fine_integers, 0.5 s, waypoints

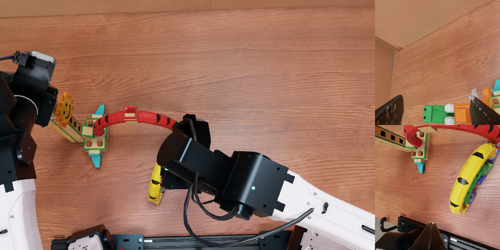R 162 65 277, 32 49 -81, 7 -86 -50, 0. L 316 333 355, 79 21 -57, -14 -85 -51, 55. Camera 19 24 908, 34 1 -94, -2 -100 -1
16203,6472,27735,-25750,245,-4444,0,31600,33296,35470,-24209,4972,-11517,5506

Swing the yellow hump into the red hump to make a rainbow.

15840,5549,28026,-23463,-4562,-6895,0,31599,33293,35471,-24205,4987,-11507,5518
